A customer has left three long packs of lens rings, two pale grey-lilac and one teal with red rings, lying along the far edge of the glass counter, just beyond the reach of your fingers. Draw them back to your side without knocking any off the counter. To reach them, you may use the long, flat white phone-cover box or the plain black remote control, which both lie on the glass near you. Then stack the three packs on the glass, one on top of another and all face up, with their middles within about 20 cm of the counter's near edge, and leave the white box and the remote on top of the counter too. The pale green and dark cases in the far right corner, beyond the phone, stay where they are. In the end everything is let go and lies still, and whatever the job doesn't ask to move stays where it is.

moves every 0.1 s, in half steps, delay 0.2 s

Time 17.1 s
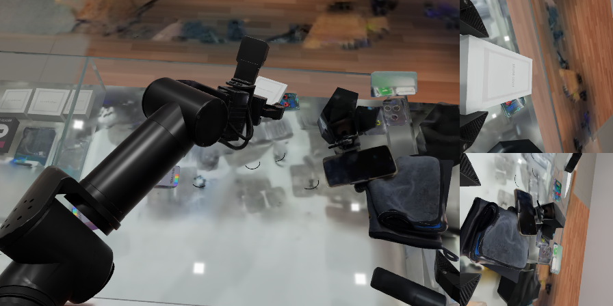C560 R598658298487558580598497518103e578648177 L517677383524576560593499463092e451614280

L455510413494502504490
L456516403
L454518395
L452516393
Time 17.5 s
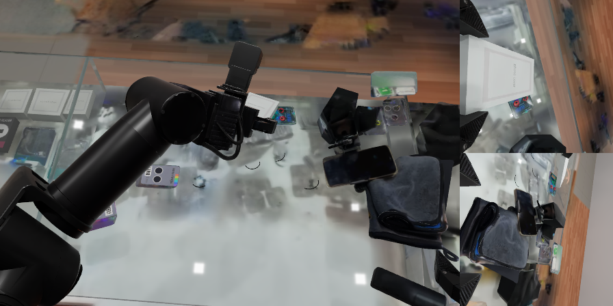C560 R598658298487558580598497518103e578648177 L509675366523579557593500463092e436619275

L452512393
L452512393e434552426
L452510393e441548422
L456512391498502498490
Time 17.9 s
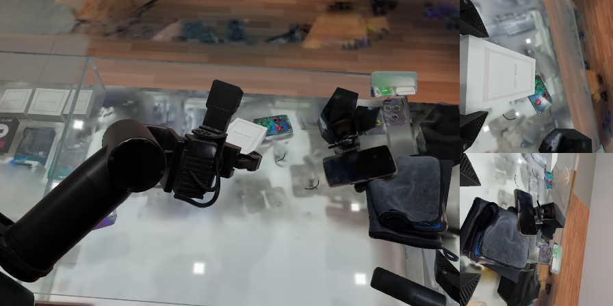C560 R598658298487558580598497518103e578648177 L501675348522579557593501462092e423627265

L454510393
L454506395
L465500418
L474498438
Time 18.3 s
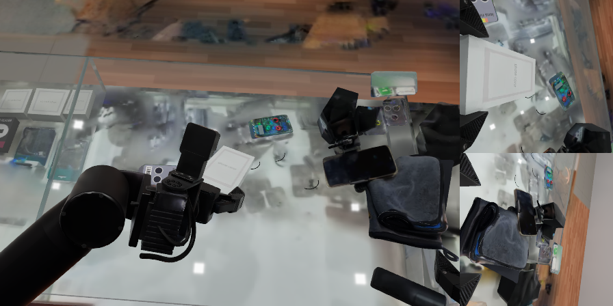C560 R598658298487558580598497518103e578648177 L492675326524579556592500462092e411632251

L486498469
L495502488
L498502496
hold
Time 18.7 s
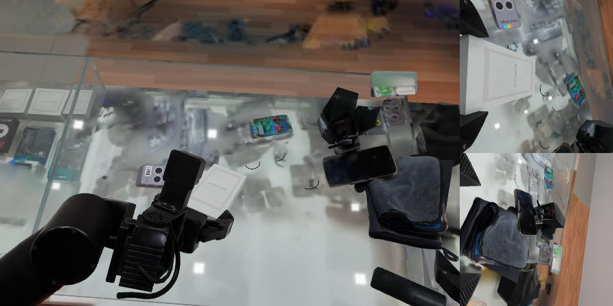C560 R598658298487558580598497518103e578648177 L490675320523580556592500462092e406632246

hold
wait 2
L511488515
L522476529
L546466565500496500490
